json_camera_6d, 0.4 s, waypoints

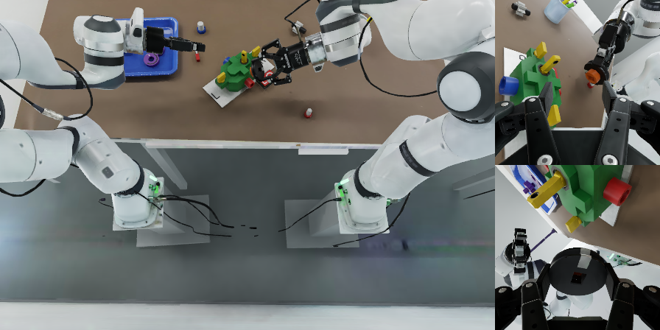R 32 -308 997, -92 23 32, 36 80 47, 65. L -147 -370 960, 95 2 32, 28 43 -86, 56. Camera 1001, 1 -31 -95
{"right": {"position": [0.032, -0.308, 0.997], "rotation": [0.146, -0.550, 0.822, 0.363, 0.803, 0.473], "gripper": 0.065}, "left": {"position": [-0.147, -0.370, 0.960], "rotation": [0.157, -0.901, -0.403, 0.278, 0.432, -0.858], "gripper": 0.056}}

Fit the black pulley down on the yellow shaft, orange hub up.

{"right": {"position": [0.001, -0.347, 0.968], "rotation": [-0.064, -0.556, 0.829, 0.076, 0.825, 0.559], "gripper": 0.025}, "left": {"position": [-0.114, -0.362, 0.965], "rotation": [-0.058, -0.934, -0.353, 0.040, 0.351, -0.935], "gripper": 0.056}}
